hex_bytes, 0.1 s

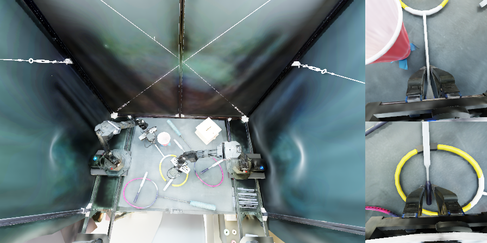R -13 1226 183, -25 91 -32, -79 1 61, 17. L -223 1227 423, 34 83 -43, -79 1 -61, 7. Camera 1242, 2 89 45, 100 -2 0

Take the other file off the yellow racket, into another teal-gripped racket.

84C7CC75A7F77FB828FFF800800800800800800FFF
